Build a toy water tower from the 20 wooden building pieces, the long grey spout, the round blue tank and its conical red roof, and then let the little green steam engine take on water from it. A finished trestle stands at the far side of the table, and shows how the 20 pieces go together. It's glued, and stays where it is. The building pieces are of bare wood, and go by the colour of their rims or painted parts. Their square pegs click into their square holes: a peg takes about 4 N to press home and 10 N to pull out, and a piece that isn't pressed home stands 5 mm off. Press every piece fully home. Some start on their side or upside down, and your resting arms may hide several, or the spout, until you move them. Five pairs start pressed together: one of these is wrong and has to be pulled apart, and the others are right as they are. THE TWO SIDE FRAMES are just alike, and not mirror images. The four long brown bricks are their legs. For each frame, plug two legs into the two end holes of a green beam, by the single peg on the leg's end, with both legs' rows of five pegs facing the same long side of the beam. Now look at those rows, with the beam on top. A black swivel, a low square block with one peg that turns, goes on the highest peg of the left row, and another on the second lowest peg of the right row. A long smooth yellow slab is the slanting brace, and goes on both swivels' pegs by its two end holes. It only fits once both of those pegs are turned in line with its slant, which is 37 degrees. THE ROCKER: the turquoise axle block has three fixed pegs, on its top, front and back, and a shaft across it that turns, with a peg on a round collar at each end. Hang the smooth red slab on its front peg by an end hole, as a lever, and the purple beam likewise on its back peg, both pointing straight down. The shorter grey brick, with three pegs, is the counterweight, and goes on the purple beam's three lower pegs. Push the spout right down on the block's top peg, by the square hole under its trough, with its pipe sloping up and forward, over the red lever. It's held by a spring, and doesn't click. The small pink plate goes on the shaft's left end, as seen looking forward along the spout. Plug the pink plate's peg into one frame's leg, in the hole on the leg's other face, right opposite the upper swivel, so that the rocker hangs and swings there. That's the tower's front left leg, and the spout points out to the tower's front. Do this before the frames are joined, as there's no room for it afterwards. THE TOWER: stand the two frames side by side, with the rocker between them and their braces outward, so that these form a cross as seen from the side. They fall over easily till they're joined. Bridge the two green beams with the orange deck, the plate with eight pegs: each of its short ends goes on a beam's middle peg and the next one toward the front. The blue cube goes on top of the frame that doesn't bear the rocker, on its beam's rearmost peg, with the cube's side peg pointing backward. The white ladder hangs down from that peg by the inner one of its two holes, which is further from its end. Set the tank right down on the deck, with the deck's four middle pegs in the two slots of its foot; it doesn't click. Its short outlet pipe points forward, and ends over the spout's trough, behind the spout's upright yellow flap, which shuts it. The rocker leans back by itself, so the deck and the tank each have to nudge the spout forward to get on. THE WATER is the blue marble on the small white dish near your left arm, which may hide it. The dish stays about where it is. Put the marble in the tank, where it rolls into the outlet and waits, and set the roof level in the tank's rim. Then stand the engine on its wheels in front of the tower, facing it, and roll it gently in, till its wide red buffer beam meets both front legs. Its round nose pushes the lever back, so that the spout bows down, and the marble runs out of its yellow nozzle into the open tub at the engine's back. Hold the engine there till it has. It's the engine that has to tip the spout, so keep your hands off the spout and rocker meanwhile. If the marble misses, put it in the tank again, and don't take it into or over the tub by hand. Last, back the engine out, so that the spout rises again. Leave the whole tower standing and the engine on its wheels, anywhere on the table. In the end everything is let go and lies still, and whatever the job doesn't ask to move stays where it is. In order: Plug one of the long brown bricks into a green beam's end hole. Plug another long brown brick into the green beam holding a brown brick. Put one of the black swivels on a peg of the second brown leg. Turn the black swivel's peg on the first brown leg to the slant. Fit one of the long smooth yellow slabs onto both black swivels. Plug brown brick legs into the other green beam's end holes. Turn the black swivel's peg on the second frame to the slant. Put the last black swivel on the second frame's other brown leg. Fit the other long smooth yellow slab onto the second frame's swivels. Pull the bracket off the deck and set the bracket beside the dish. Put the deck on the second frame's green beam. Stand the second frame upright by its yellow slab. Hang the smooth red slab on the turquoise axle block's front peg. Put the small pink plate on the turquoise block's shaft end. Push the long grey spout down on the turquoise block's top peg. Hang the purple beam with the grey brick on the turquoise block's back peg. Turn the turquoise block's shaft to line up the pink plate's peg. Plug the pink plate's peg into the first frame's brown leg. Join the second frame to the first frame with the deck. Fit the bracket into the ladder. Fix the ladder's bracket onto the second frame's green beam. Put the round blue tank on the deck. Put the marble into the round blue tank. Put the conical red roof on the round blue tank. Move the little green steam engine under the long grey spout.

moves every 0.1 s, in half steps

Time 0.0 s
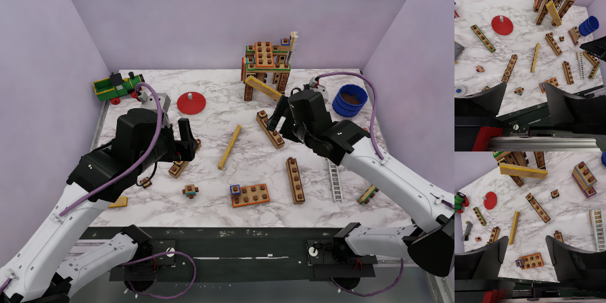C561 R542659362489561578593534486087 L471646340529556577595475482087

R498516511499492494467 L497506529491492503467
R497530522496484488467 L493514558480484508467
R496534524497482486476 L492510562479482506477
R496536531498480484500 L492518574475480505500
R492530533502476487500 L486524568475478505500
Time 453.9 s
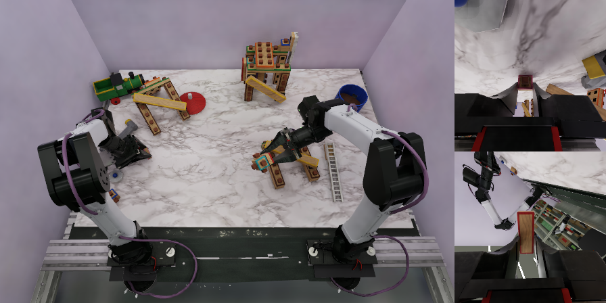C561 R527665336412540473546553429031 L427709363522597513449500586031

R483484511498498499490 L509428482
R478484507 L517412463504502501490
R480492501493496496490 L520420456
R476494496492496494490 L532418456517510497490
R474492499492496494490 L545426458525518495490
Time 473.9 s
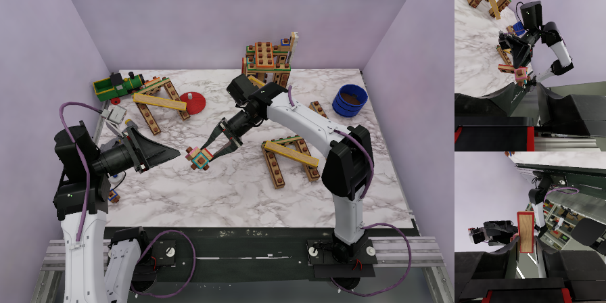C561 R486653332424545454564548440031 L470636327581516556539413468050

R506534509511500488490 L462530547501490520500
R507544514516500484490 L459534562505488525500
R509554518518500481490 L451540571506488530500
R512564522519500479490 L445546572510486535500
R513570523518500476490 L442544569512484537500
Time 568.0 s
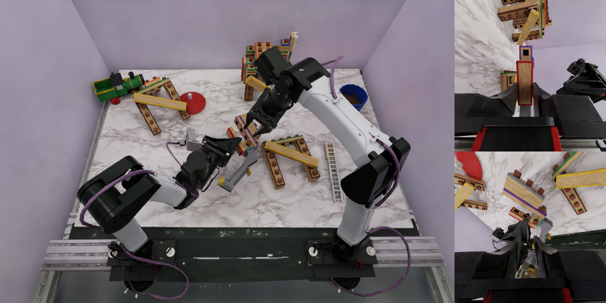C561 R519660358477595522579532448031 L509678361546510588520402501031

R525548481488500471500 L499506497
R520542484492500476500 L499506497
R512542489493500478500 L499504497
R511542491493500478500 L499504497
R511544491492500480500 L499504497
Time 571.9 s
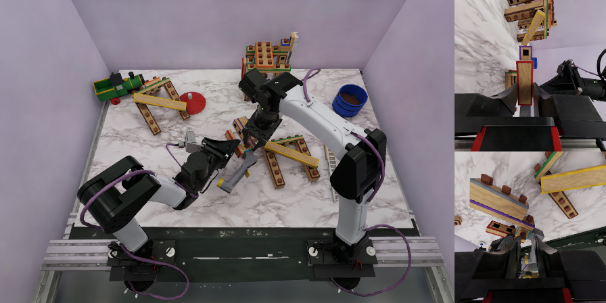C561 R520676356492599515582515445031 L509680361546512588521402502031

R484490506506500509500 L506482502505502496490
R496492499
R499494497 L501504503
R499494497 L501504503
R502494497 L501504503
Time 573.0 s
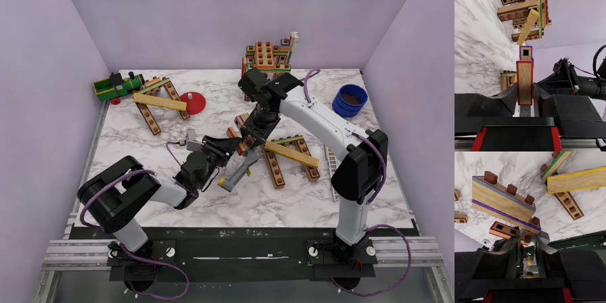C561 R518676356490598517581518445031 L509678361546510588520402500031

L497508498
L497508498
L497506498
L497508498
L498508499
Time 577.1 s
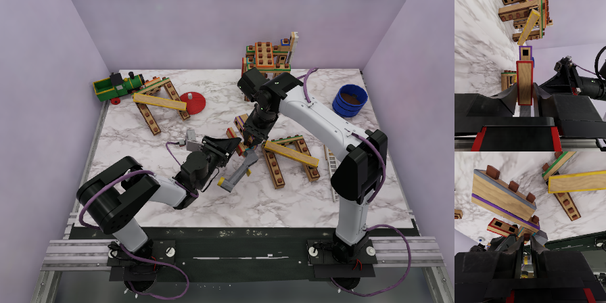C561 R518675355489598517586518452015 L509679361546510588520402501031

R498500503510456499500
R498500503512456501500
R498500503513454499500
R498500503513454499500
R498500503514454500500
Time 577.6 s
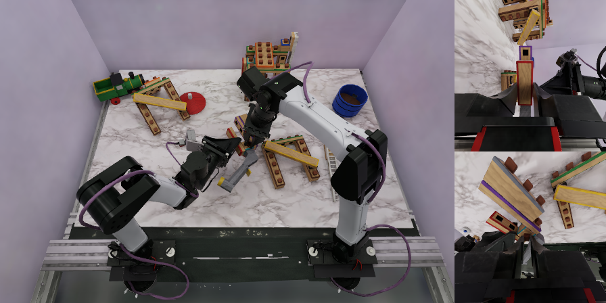C561 R518675356485597518595519475015 L509679361546510588520402501031

R498500503513454502500
R498500503513452502500
R496500502513452502500
R496500502513452502500
R494500501515452503500
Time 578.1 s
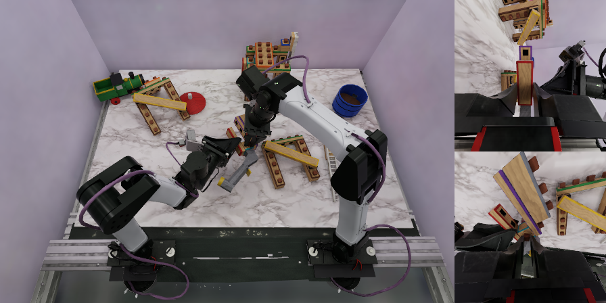C561 R518675356480596518598520500015 L509679361546510588520402501031

R496500502513464502500
R496500502511476502500
R499498502508486503500
R499498502508490503500
R499498502505494503514
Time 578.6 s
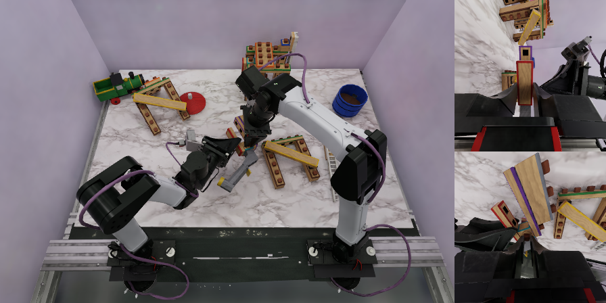C561 R518676356478596518597520512016 L509679361546511588520402502031

R499498502505494503514
R500496500505496503511 L500496500
R503494495 L502488501
R504492493 L503486502505500496490
R502490494 L502486501505500496490
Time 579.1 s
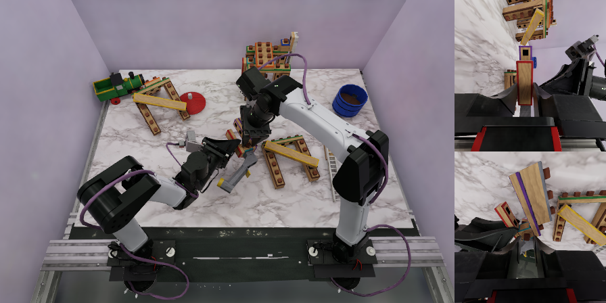C561 R517676357477595520597520514028 L509681361546513588522402503031

R501494496 L503486502505500496490
R501500496 L502484501505500496490
R501502496 L502486501
R502502497 L502488501
R501502496 L502490501
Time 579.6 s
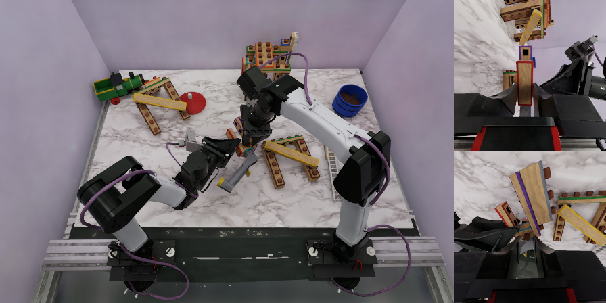C561 R517675357476595521597521515028 L509680361546511588521402502031

R501502496 L502494501
R501502496
R502502497
R502502497
R501502498
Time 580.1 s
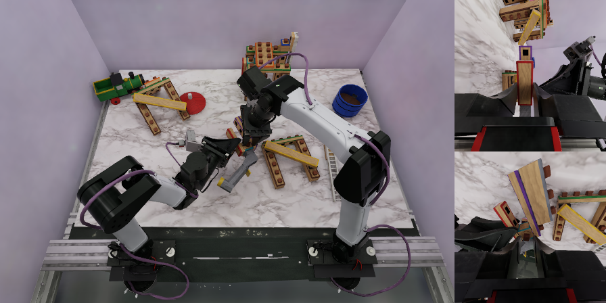C561 R518675356477595520597521515028 L509679361546511588520402501031

hold
hold
hold
hold
R499502502500500500472
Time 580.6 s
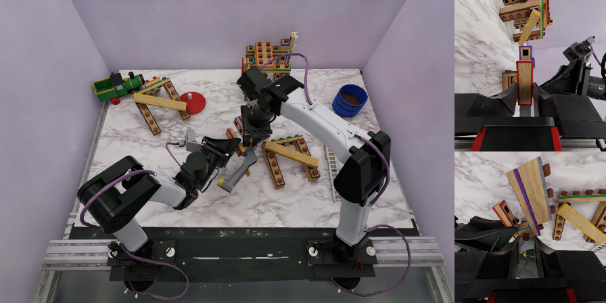C561 R518675356477595520597520514023 L509679361546511588520402501031

R499502502500500500472
R497502501500500500483
R499502502500500500487
R499502502500500500487
R499502502500500500487
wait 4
R499500502500500500517
R499500502500500500517
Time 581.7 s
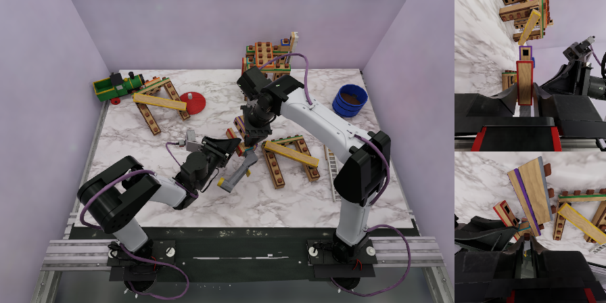C561 R518675356477595520597521514021 L509679361546511588520402501031

R499500502500500500515
hold
hold
hold
hold
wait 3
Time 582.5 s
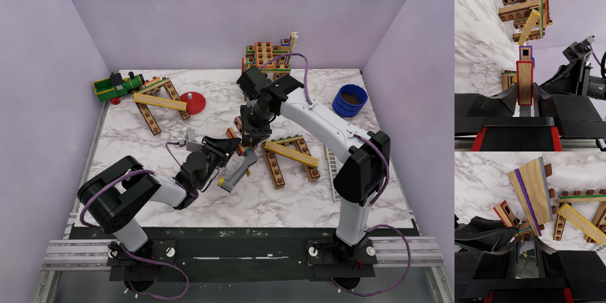C561 R517675356476595520597521514030 L509679361546510588520402501031

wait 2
R504490501
R509478504 L500498500
R511470502
R512468501
R516472498
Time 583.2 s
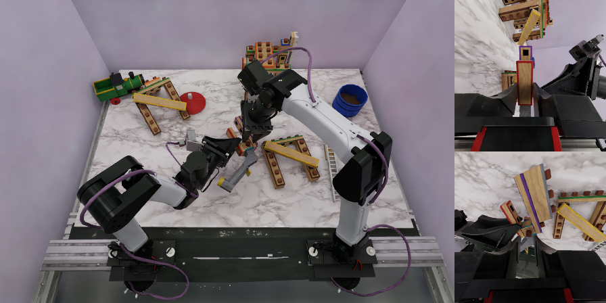C561 R517670357475595521597522514030 L509679361546511588520402501031

R515476496
R516478494
R516478494
R526496498499484490524 L486484496
R534514503501472484524 L473472494
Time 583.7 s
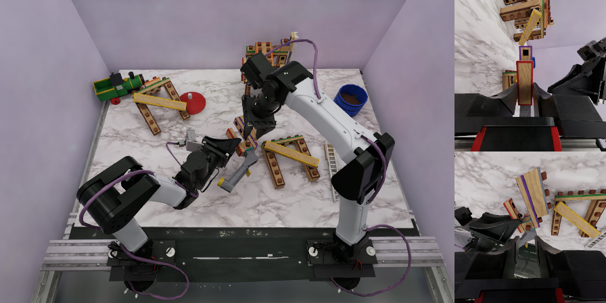C561 R519665357476595521597521516044 L509678361546511588521402501031

R542532506500460478517 L461462491
R543538507499454476500 L449468486
R545538508499450476500 L447492479495502504490
R549540509499448473500 L451494477496504502490
R551538510499448473500 L452494475
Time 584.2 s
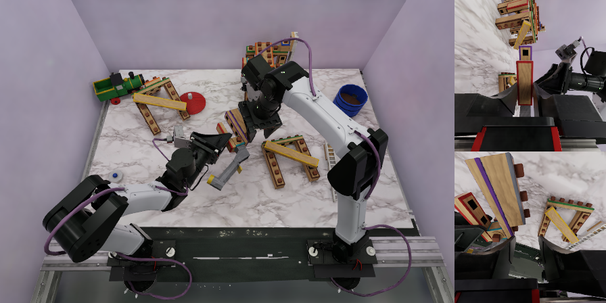C561 R525671359481597515591511539053 L500669359545508589520402499031

R553536511499446473500 L456496473
R552534513499446476500 L456498468494504501490
R549528513498446477500 L457514467492504504490
R549526513497446479500 L457528467488504507490
R548530510496446478500 L457536467487504508490
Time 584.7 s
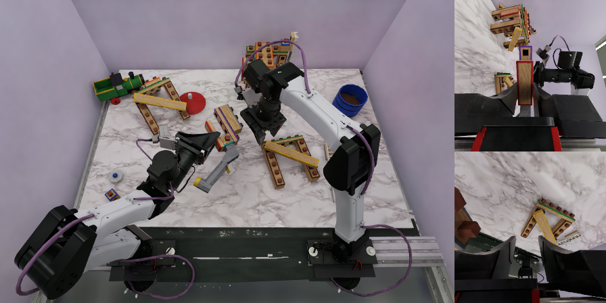C561 R532677362489599509577502564053 L492661355545503589516401495031

R547528512494444479500 L460540466487504508490
R546526511493444481500 L461542465487504508490
R546528511492444480500 L464544467487504508490
R547532509491446482500 L464546467487504508490
R536524507493458486500 L478550476487504508490
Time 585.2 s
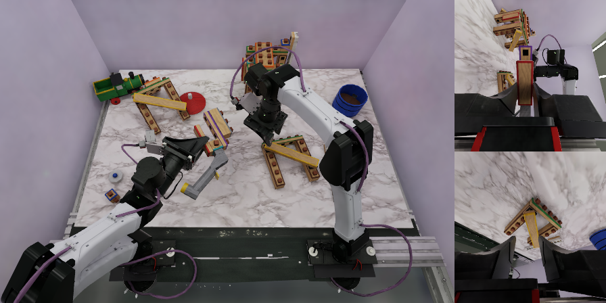C561 R538682365496600504555499584053 L484659350545503589516401495031

R531524501495468489500 L484552480486504510490
R527528496494478491500 L491554484486504510490
R526534493494482491500 L490552486487502508490
R522532496494486494500 L489546488490502508490
R520528499498488496500 L491544489490502508490
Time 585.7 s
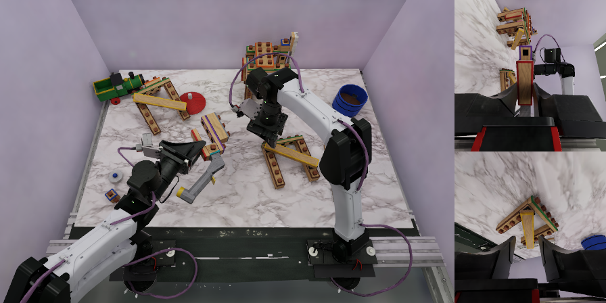C561 R541685365499600501545500590053 L483661347546505589517401497031

R517526499498490496500 L489542491491502506490
R516526498498490496500 L491542489491502506490
R516522498499490497500 L492542490491502506490
R514518497499492497500 L496542492491502506490
R515512496499494497500 L496540495491502506490
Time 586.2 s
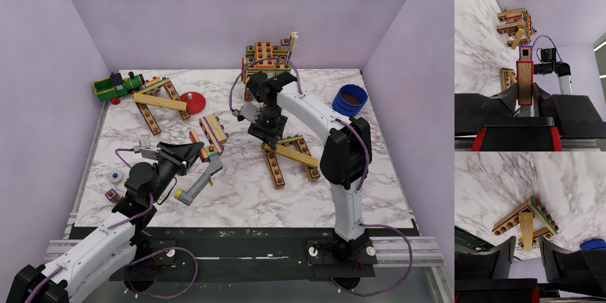C561 R542689365499600500541500591053 L482661346546505589517401496031

R512504496 L497542498490500508490
R512504496 L497540498491500506490
R513504494 L497538498491500506490
R513504494 L497534498494500506490
R511500495 L498522499495500504490
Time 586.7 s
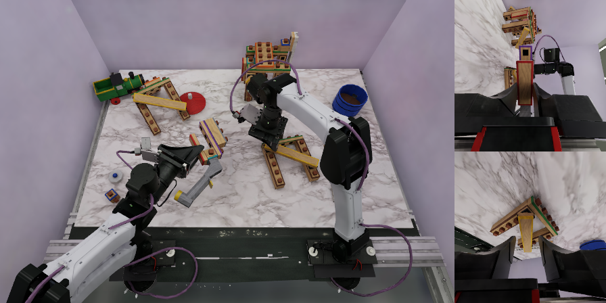C561 R543691365501600499540501592053 L481665346546509588519402500031

R506492499 L500510500
R502488501
R500488500
R500490500
R499494497
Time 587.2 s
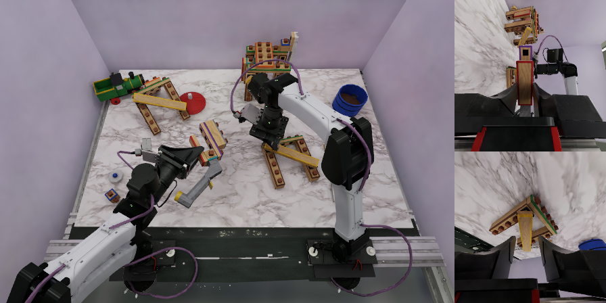C561 R544689365500600500539500592053 L481666346546510588520402501031

hold
hold
hold
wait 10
R504518498
R506532494
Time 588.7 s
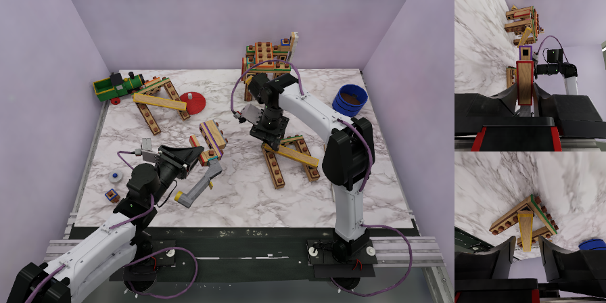C561 R544691364501600499539500592053 L481666346546510588520402501031

R506530494
R503524499
R500516507507500504500
R500516507505500503500
R501510506
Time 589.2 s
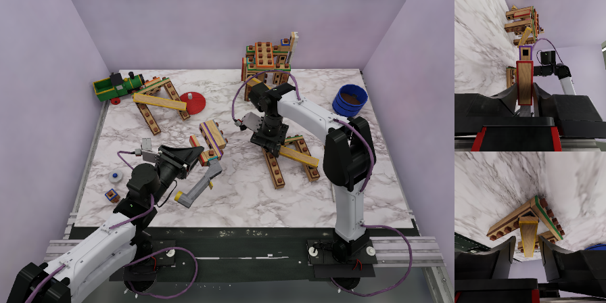C561 R545697362502600498539501592053 L481666346546510588520402501031

R500508507
R501510506
R505514503
R504512505
R506512506
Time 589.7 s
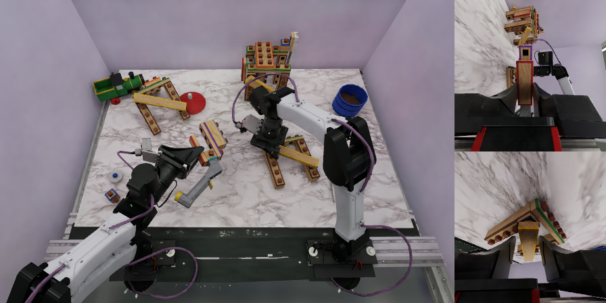C561 R546701362501600498539501592053 L481666346546510588520402501031

R503506507
R503502507
R501498506
R502496504
R502494504
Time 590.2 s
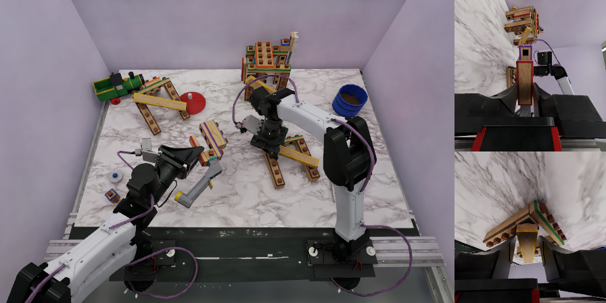C561 R546702363501600499540501592053 L481666346546510588520402501031

R503494502
R502494501
R500494500
hold
hold
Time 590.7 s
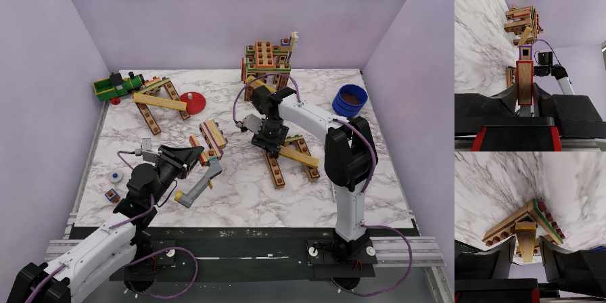C561 R546701363500600500539500592053 L481666346546510588520402501031

hold
R501502498500500500460
R501502498500500500460
R500502500500500500460
R500500500500500500470
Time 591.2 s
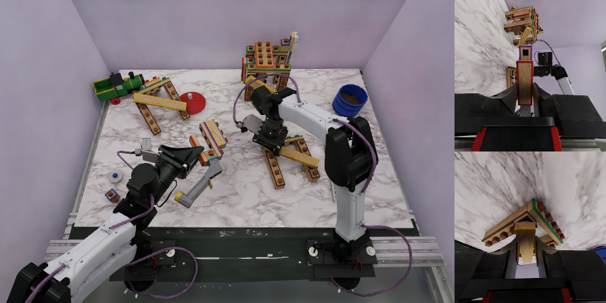C561 R546701363501600500539500592031 L481666346546510588520402501031

R500500500500500500470
R500502500500500500470
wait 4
R500488500 L503508499502502516490
R502474501 L508514498503504531490
R493460503501498503490 L511524498505508547490
R487446506504498505490 L511538495504508555490
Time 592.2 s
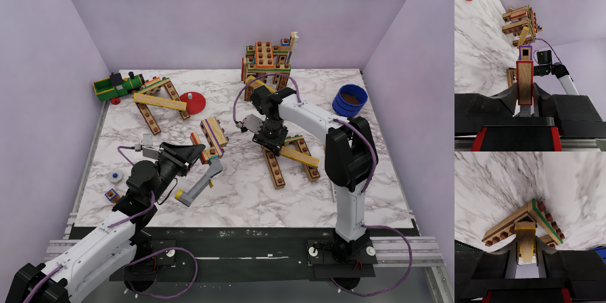C561 R546700363500600500539500592031 L482664346547510588529404495031

R473434511507496512490 L506554492500510562490
R464428514509494516490 L499564490497508565490
R456424516510492521490 L496562488499510567490
R447422518512490525490 L494560487499512567490
R441422516514488529490 L492560483499512567490
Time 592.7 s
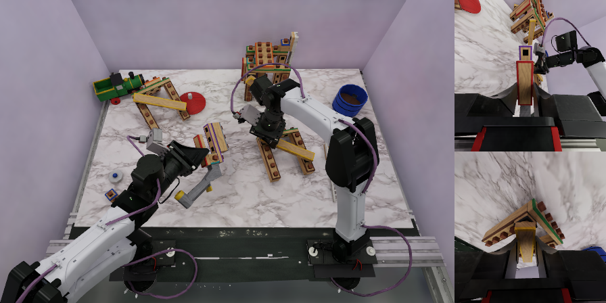C561 R541693367491599505537499593031 L484668345548521585557419488031

R435422515515486532490 L491558482499514567490
R430422516517486533490 L487556479499516567490
R426420518518484534490 L484554480499516567490
R423418521520484535490 L483552479500516565490
R421414525522484536490 L482552476502518566490
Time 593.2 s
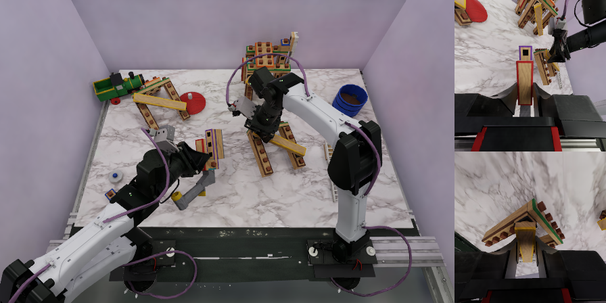C561 R533686369477597508532499595031 L484671343547532582578441478031

R418410525523482537490 L478550476502520566490
R418406525524482540490 L473548475501520568490
R418402522526482541490 L472544474502522566490
R419398521526482541490 L473542472500522565490
R417394520527480542490 L471542471500524565490
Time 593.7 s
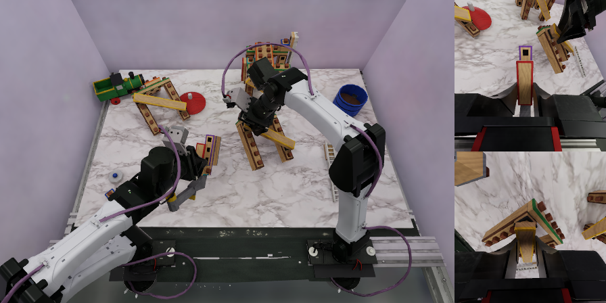C561 R524678371462592513525497597031 L482673341546542578589469465031

R415390520529478543490 L468540472500524565490
R416388518529478543490 L464538471500526565490
R415384516529478543490 L462536470500526565490
R416382514531478544490 L462534470500528565490
R416380514531476544490 L463534468499528567490
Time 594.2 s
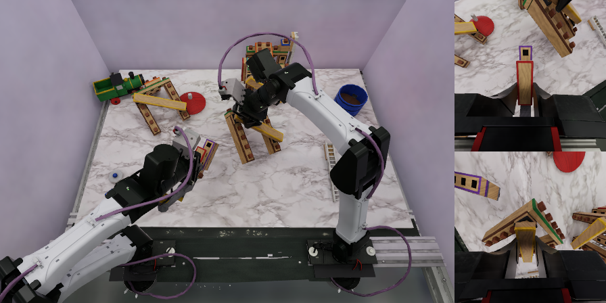C561 R515669372448584516518493598031 L479674338543552574587498451031

R417378512533476544490 L461532469499530567490
R416376511533476544490 L459530468499530567490
R417380510535474545490 L454530467500530565490
R415380508534474547490 L454530467500530565490
R417384510536472548490 L453532469500532565490
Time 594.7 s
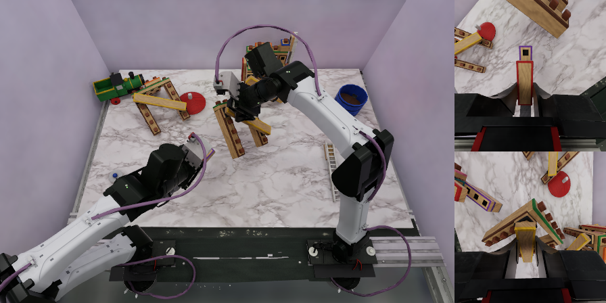C561 R506661373435574517510486599031 L476674335540560569574524437031

R416388511536472548490 L453532469500532565490
R416406511537472546490 L454530472500534565490
R414426510535472545490 L454530472500534565490
R418446508534472542490 L454530472500536565490
R418456508533474541490 L453530473498536564490
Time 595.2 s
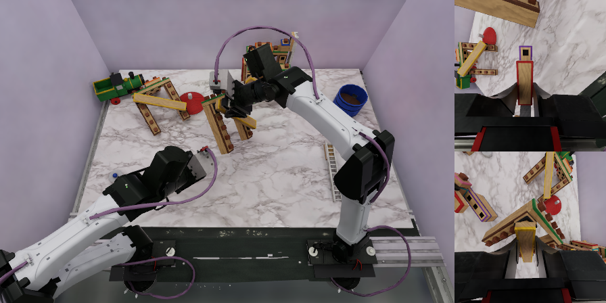C561 R498659374424563516503478598031 L473675333535567565551545426031

R422454508534474542490 L454528475498536564490
R423446507536474543490 L454528475498536564490
R426436503539472545490 L456526473498538564490
R425430501541472547490 L453524473498540564490
R428428496542470545490 L452522475498540564490
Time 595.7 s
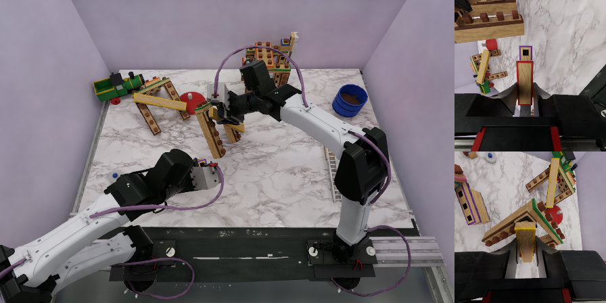C561 R491667374417554513497472596031 L470676331531574560521557420031

R431426492542470545490 L453520476498540564490
R437426487542470545490 L454520475498540564490
R439428483542470545490 L454520475497540565490
R445426478542470545490 L452518475497540565490
R446434476542470545490 L451516477497542565490
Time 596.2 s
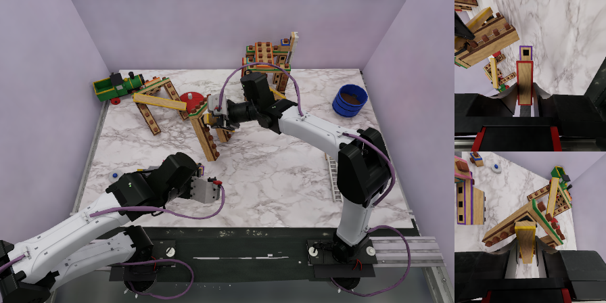C561 R487670372409541510492461592031 L468675329525579556488560421031

R451442470542470542490 L451516477497542565490
R454448465538470540490 L451516477496542564490
R457454460538470537490 L453516476496544564490
R462458456536470536490 L453514476496544564490
R468462450534470535490 L453512476496544564490
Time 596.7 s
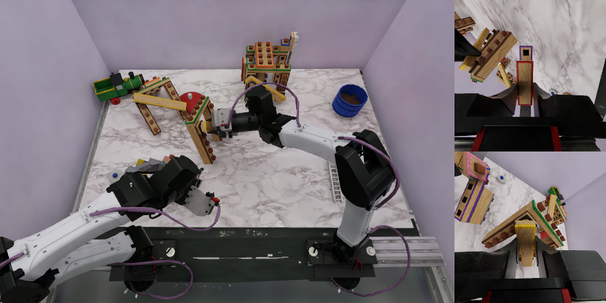C561 R484671367404527505489448584031 L466675328520583553456555430031

R472466445533470534490 L453512476496544564490
R478468440531470533490 L452512478495544566490
R481472435531470533490 L451512477495546566490
R485472428531470530490 L452512475495546566490
R489472423529468529490 L452510475495546566490
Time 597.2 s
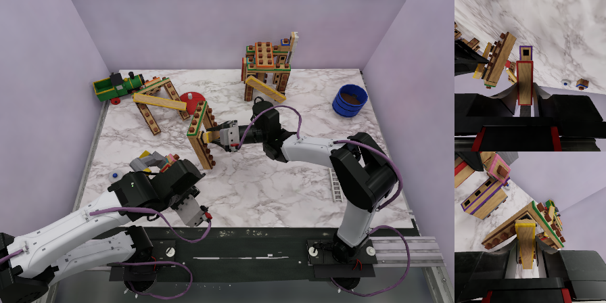C561 R485674360401516499489435575031 L465674326513586550428543445031

R490472417527466528490 L452510475495546566490
R494472415527466528490 L451510477495546566490
R498474417526468527490 L451516477493546565490
R499474422524470525490 L451518477492542562490
R495472435521474523490 L452520478493536558490
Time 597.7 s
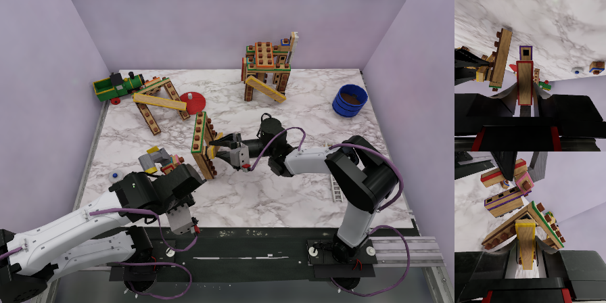C561 R487676349401508489487426566031 L464674325507588547410526465031

R492474447517478518490 L453528481495528552490
R489478462513482516490 L454534482495522547490
R488480471512484515490 L452538482495518544490
R488484478512486515490 L450546481493516543490
R486488481513488513490 L450550481493514543490
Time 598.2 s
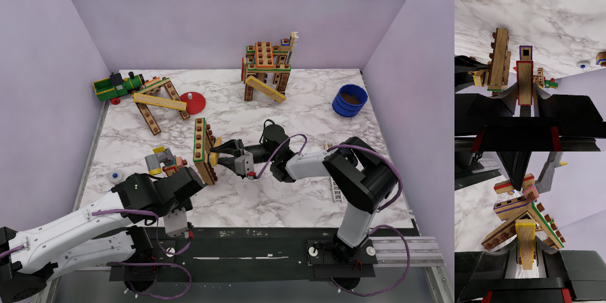C561 R488677344401505484486424564031 L464675324505588546405518475031

R487492484513490513490 L452548482494514542490
R488496485513490513490 L453546483496514538490
R488494485511492512490 L455540485496512536490
R487492487511492509490 L456534487495508533490
R486490488509492508490 L456526487496506531490
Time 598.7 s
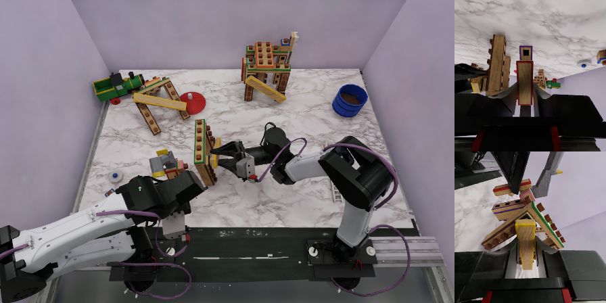C561 R488678343402503483487423562031 L464679323503589546403513480031

R485490490507492507490 L456526487497504529490
R485490490507492507490 L454526486497504529490
R485490490507492507490 L454526486497502529490
R487490491507494507490 L457522486496502528490
R489488495506494506490 L466514487494502523490
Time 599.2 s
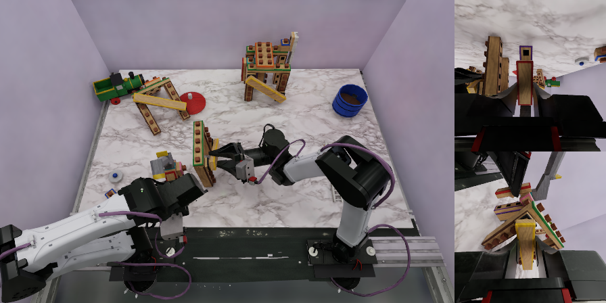C561 R487678342402502481486421560031 L461681323497589546402507481031

R493486500504498505490 L473510490496502517490
R497484505 L479508491495500511490
R496484507 L488506492496500507490
R497486508 L495502497
R497486508
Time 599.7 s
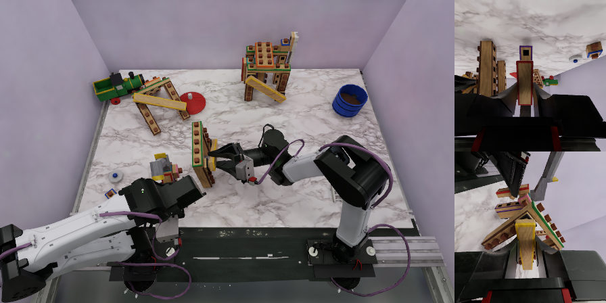C561 R487678341402501479486421560031 L458682322492589544402500482031

R498490506
R499492504
R499494504
R501496503
R501496503 L504498501
R501496503 L503498499
L503498499
